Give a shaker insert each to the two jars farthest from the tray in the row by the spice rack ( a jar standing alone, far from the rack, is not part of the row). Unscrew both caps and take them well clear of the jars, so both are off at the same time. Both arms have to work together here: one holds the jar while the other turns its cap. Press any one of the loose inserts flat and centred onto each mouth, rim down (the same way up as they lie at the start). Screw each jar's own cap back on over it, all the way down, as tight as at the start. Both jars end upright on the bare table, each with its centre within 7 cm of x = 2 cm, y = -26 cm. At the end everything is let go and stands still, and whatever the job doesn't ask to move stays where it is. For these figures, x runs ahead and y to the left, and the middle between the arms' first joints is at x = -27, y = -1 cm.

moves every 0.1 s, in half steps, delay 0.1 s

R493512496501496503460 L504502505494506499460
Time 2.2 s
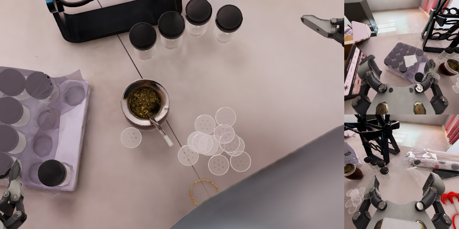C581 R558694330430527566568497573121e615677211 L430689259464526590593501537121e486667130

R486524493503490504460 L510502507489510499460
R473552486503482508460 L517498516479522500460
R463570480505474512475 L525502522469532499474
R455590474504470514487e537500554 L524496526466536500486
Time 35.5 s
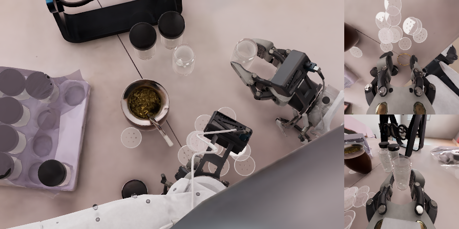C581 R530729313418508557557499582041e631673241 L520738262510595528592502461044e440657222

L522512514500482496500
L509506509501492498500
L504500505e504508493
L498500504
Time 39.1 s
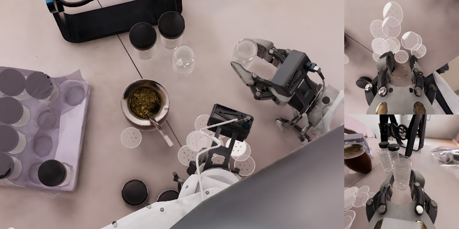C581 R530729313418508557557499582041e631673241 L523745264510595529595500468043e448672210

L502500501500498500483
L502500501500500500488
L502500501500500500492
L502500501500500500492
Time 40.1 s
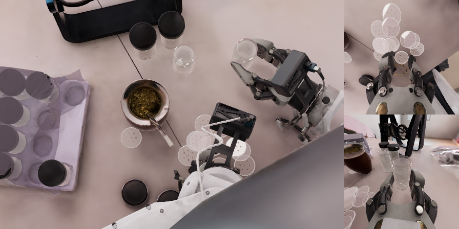C581 R530729313418508557557499582041e631673241 L524740264511596527593499464035e447670212

L516394533504544497490e478454550
L505394555506550497490
L492404563505554498490
R491498491 L468420583506552501490
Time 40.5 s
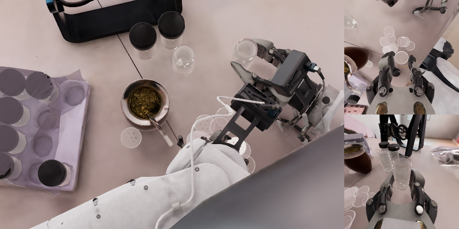C581 R530729313418508557557499582041e631673241 L525721270522596520573497432035e443660221

R482496482 L451436594506550501490e467420546
R461496454 L445452591504550500490e470420543
R446498435500502500490 L444460586506550501490
R442506431 L466482565504550500490
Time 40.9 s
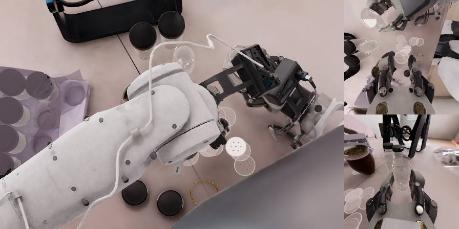C581 R525728308419507558558498582041e630674239 L518713284528595512546498411035e439649228

R448516439 L484498552504550502490
R469526464 L511520540502546501490
R486530484 L525532538502538501490
R495524497 L526536527500524500490
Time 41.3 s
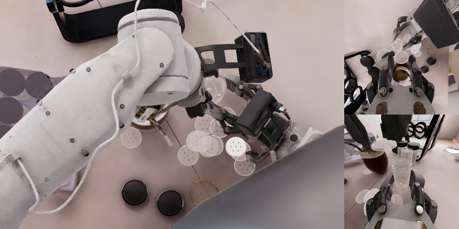C581 R517732298419507558558499581041e625678234 L516714294531595503512499401035e443644234

R496516498 L521532520500514500490e538494522
R498506499 L511522510500506500490e519490515
L502512505
L500502504
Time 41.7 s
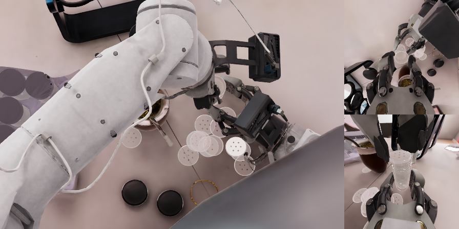C581 R516734298419507558558499581041e623679234 L519720297531595500503499400035e450643238

hold
L504498502
hold
L502498501
L502498501
hold
L502502501
L502506501
L503508499
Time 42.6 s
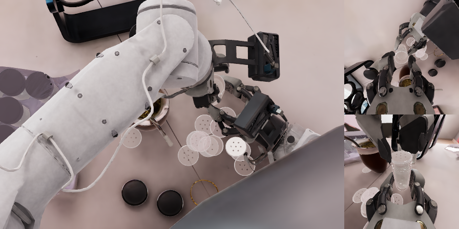C581 R516734298419507558558498581041e623679234 L520721297531595500503500400035e450643239

L501508498
L500510500e501486507
L498510499e501484507
L496510500
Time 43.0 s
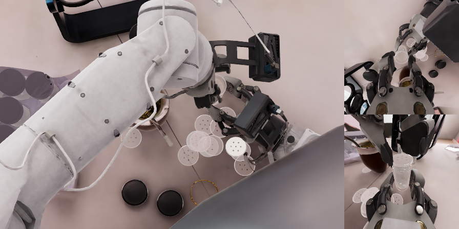C581 R516734298419507558558498581041e623679234 L520722297531595500503499400034e450643239

L498510499
L500506500
L500506500
L499506497
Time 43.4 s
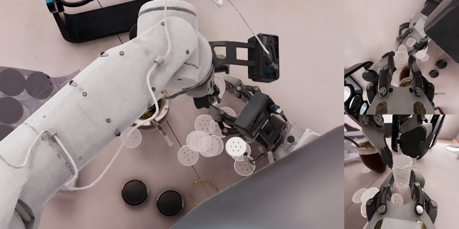C581 R516734298419507558558499581041e623679234 L520723297531595500502499400034e450642239

L499506497
L499506497
L499506497
L499506497
L499506497
L499504497499500502518
L499500497499500502519
L499492497500500500514
